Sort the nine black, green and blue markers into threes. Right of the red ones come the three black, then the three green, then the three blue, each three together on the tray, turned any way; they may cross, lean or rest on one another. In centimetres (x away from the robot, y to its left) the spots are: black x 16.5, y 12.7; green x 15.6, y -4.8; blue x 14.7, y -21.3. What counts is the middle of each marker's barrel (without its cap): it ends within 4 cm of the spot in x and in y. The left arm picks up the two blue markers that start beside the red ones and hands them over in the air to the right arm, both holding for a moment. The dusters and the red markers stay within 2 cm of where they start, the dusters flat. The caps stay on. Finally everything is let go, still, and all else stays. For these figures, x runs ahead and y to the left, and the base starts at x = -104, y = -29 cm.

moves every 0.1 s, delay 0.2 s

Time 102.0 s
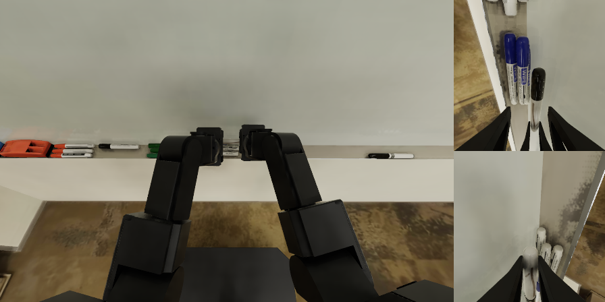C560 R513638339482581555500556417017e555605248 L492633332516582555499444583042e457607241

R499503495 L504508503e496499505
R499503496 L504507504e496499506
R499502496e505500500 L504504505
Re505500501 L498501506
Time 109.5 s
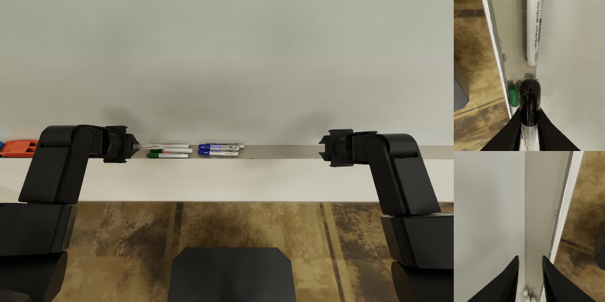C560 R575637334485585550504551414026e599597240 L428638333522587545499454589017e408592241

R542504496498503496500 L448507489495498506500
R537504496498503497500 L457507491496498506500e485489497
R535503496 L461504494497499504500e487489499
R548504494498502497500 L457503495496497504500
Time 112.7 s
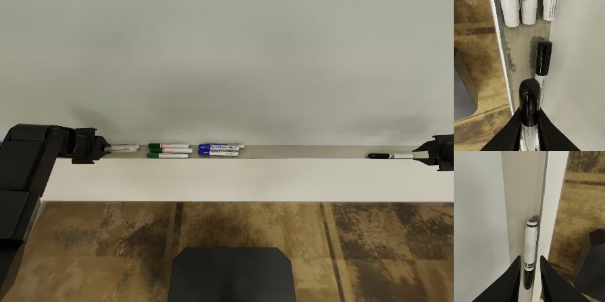C560 R654643332493591541506542409022e630566250 L403642333519590540499460592017e397582243

R498506503
R499504501
R500502500
hold
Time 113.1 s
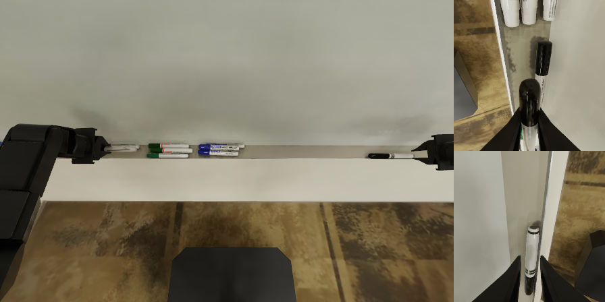C560 R655645332493591541505541409022e629566252 L403642333519590540499460592017e397582243

hold
hold
R499501502
hold
hold
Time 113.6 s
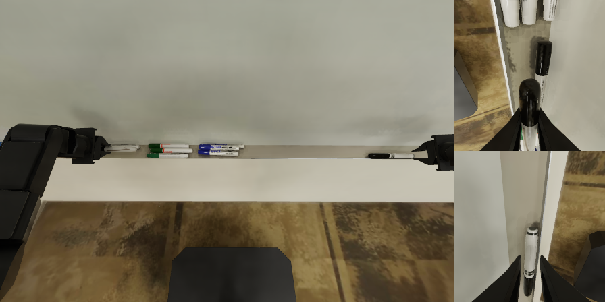C560 R655645332494591541506541409022e629566252 L403642333519590540499460592017e397582243

hold
hold
R496504501500502501478 L502511502500499501500
R491507502500504503478 L505522503501498503500
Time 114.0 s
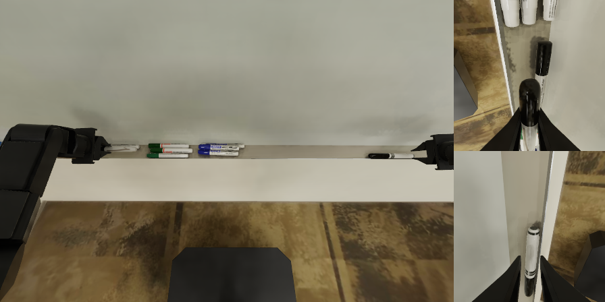C560 R655645333494591541506541409022e629566253 L403642333519590540499460592017e397583244

R491509504501503503491 L506524503
R495509506501502502500 L513523503
R501505505 L505515502
R502504503 L503508503
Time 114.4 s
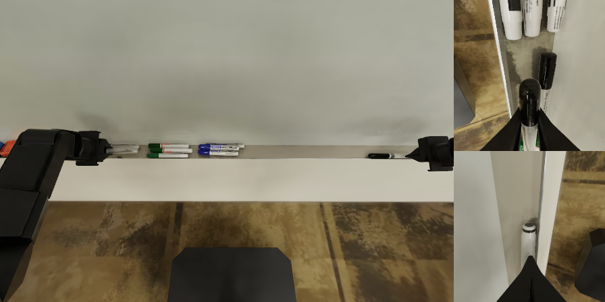C560 R652649333493591540503540408000e627567254 L402650334514590541500459591017e399584245

R502503502 L504504503
R501503502 L506504502
R499503504 L506502502500500499514
R499502504 L506502501500500499507
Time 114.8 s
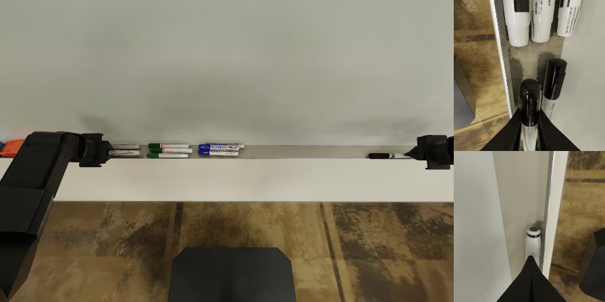C560 R653649335494591541501541409000e626567257 L402651334514590540499459591017e400584246

R498499502 L506495499
R498496501 L506491495
R499490500 L509478493501501498520
R500484500 L509469491502501497520
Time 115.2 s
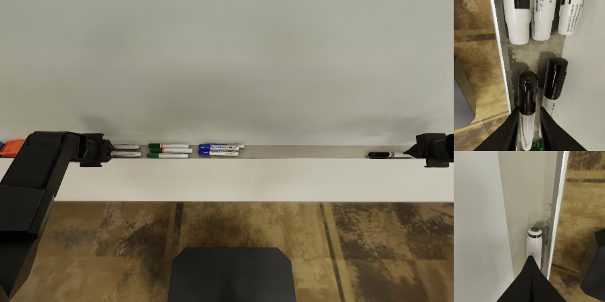C560 R653649336494591540501540408000e626567259 L403650334514591540499460592024e400584245

R502480501503499500530 L522475493503502497512
R508480496502500499530 L528481496504502498500
R510480495502501499524 L539488496503502497500
R507484499503500500505 L531495495502502496500
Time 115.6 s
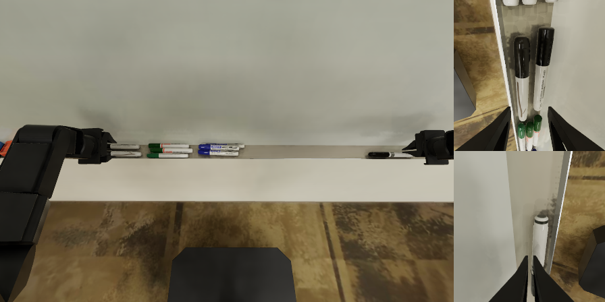C560 R651646336493592539502539408024e627567257 L408640333516590541499458591042e401586243

R506489494 L533498496502502496500
R507492488 L531499494502501497500
R509492484501502499500 L539498495502501496500
R509491491 L533501495501501496500
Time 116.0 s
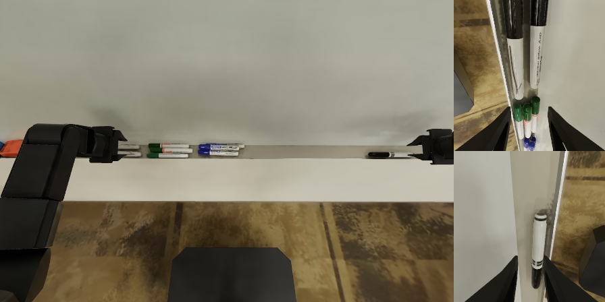C560 R651643334492591540502540408028e628566253 L419638333519588544500456590042e406590242

R507494502502500500496 L531499496502501496500
R508498509 L532498495502501497500
R510504508 L539498494502501497500
R507504504 L532500495501502497500
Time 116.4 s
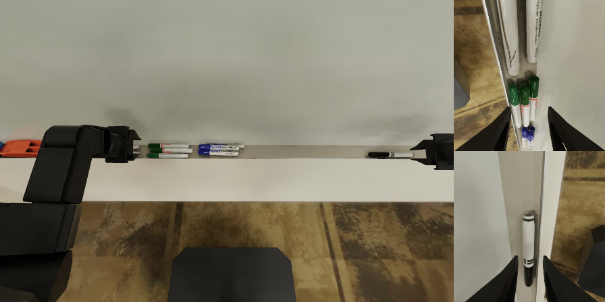C560 R652643332493591541501541409027e629567250 L431638333523587545500454589042e412594241

R500505500 L529500494501502497500
R499504498 L531500494501501498500
L539499494501501497500
L535501493501502496500
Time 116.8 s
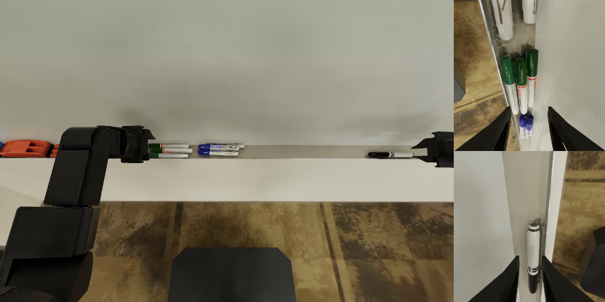C560 R655644334493591541500541409025e629566254 L443636333525585547500452588042e420598241

L530501493501502497500
L532502492501501498500
L538500494501501497500
L535500493500502496500
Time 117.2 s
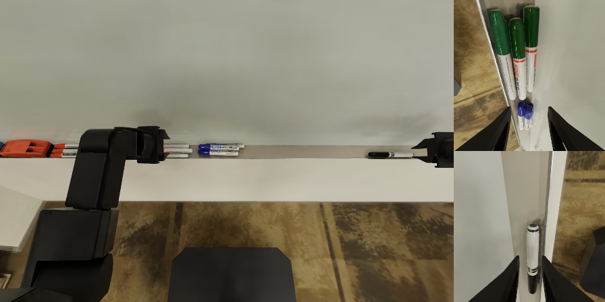C560 R655644334493591541500541409025e629566254 L454636333528583548499450587042e428601242

L530500494501502498500
L531500494501501498500
L539500493501501497500
L534500492501502496500
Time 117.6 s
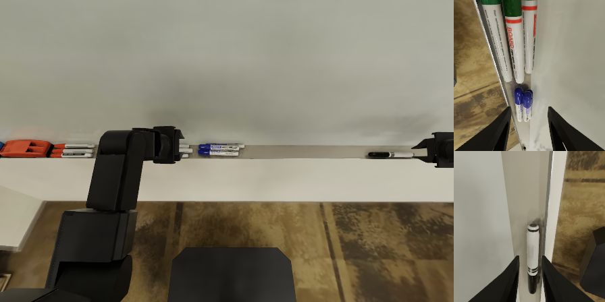C560 R655644334493591541500541409025e629566254 L466635333532581549499449586042e435604242

L531501492501502497500e513503495
L532501494501501498500
L538501493500502497500
L531502493500502497500
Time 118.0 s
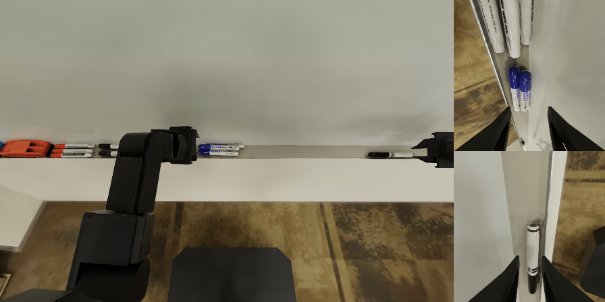C560 R655644334493591541500541409025e629566254 L479634333535579551499446584042e443605242

L526503493500501497500
L520505493
L521507491499501498500
L522506491499502498500e507501496
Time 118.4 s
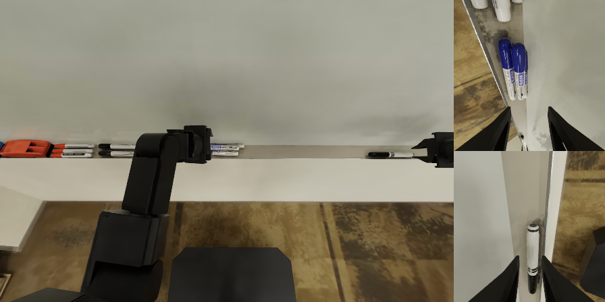C560 R655644334493591541500541409025e629566254 L489633334537577552499444583042e448606242

L514507492
L510509495498501499496
L507509498
L505510500
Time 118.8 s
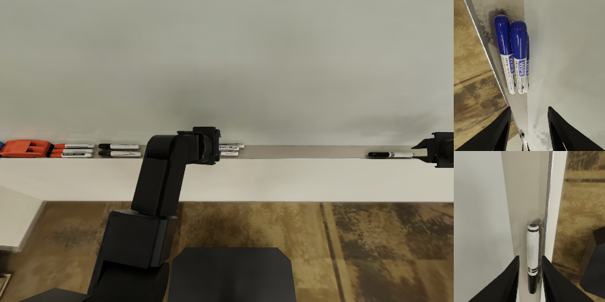C560 R655644334493591541500541409025e629566254 L494633333539576552499444583042e450606242

L505509501
L505507503
L505504504
L504500504
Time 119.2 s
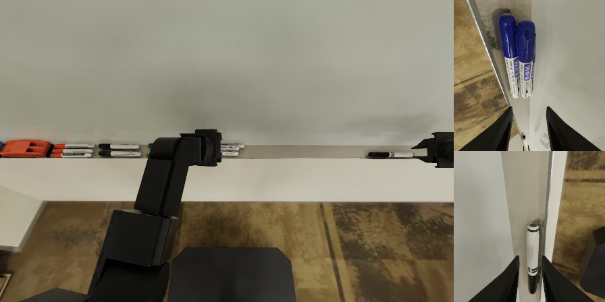C560 R655644334493591541500541409025e629566254 L495637334539577551500445584039e450606243

L504500501
L503499500
L503499500
L503499500
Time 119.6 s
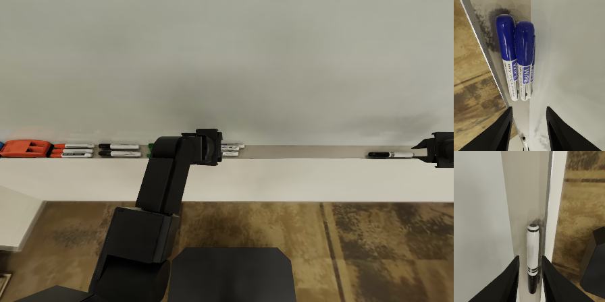C560 R655644334493591541500541409025e629566254 L495638334539577551500445584039e450606244

L503499500
L503499500
hold
hold
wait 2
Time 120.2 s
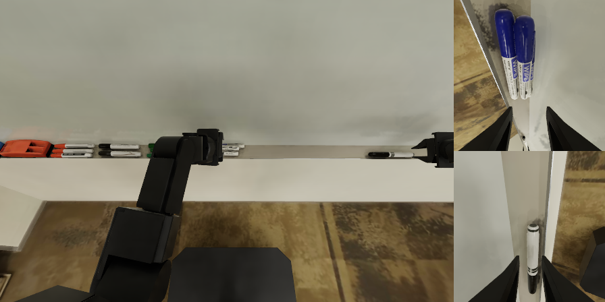C560 R655644334493591541500541409025e628566255 L496638334539577550499445584039e451606244

R500507503500499501500
R499515507500499503500
R498519506499501503500
R499519501
R502516498
R503514499
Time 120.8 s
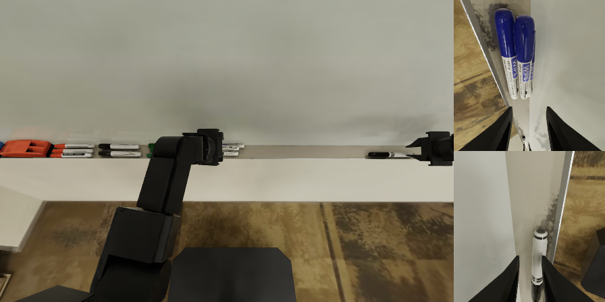C560 R654649338490590542501542409025e625565262 L496638334539577551499445584039e451606244

R500509500
R499506499
R500504497499500500485
R500505495499500500485
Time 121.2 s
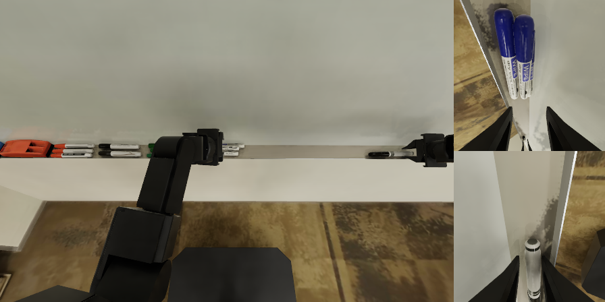C560 R654652338490590542500542409025e623564267 L496637334539577551499445584039e451606244

R499503497500500500491
R499502498500500501493
R499494501500500501493
R500488500500501500493
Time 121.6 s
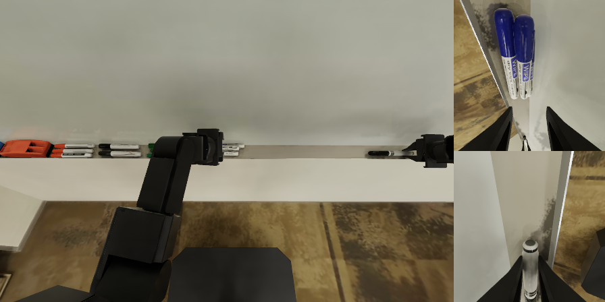C560 R655652338490590542500542409017e623565266 L496637334539577551499445584039e451606244

R498474498
R500463496504499499490
R491462501506497498490
R476470506506498498490
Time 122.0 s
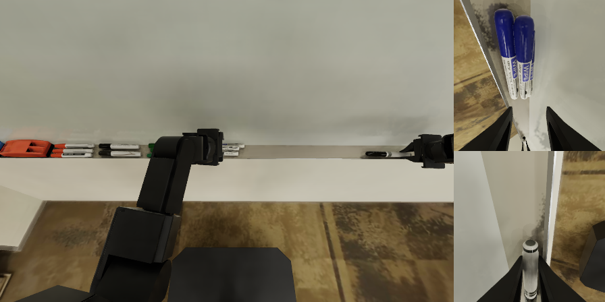C560 R651649335489592538499538407017e625567260 L496637334539577551499445584039e451606244

R463479508505497500490
R457486508505497501490
R456491509505498502490
R452495507504498502490
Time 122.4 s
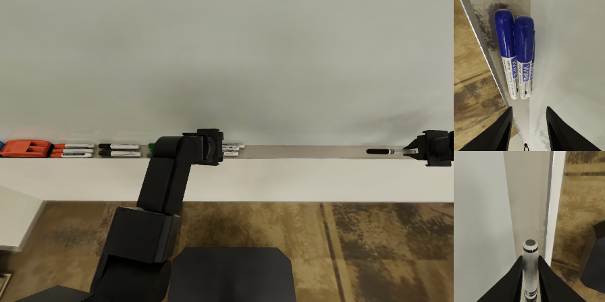C560 R645642334493591540499540408017e628569250 L496637334539577551499445584039e451606244

R469496505503498502490
R469494505504498502490
R470493503503500501490
R457495503504498502490
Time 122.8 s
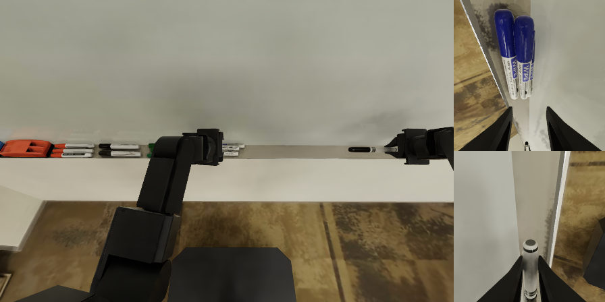C560 R631641335493590542500542409017e623576246 L496637334539577551499445584039e451606244

R465497504503498503490
R469495503503499502490
R471493502
R459494503504499502490
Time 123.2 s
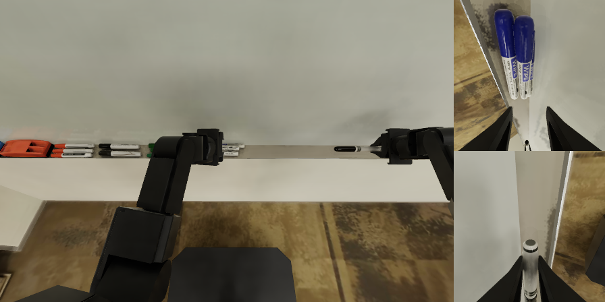C560 R619642336491590543501544410017e619581245 L496637334539577551499445584039e451606244

R466497502503498503490
R470496501502499502490
R472494501502500500490
R459494503504499502490
